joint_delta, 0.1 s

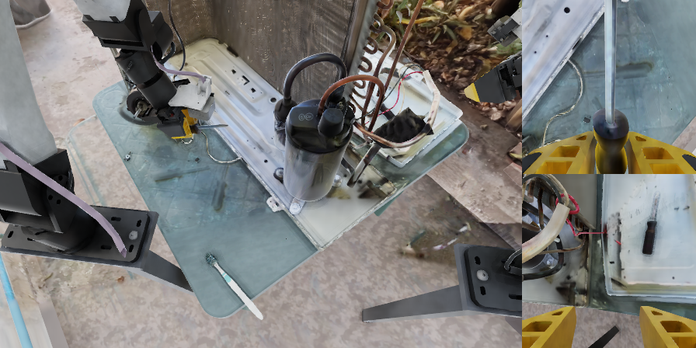R joints -18 125 63 -26 -40 -59, 362 -310 249, 22 61 -76, 71 -64 -30, 42. L joints -3 126 53 -26 20 95, 263 242 188, -17 -33 -93, -98 13 13, 18. Camera -89 7 722, 44 12 -89, 13 -99 -7

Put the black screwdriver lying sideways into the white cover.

R500371412500417520501 L479409479469632376482
